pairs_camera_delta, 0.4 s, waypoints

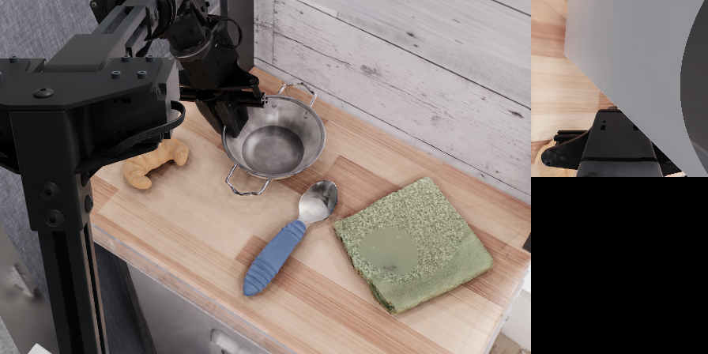R -32 -53 708, 34 65 68, 84 12 -53, 5. Camera 599, 0 -55 -83

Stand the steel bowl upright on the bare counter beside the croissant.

position x=-5 y=+4 z=+14 rotation rx=+0.3 ry=+0.2 rz=-0.2 grip=-5
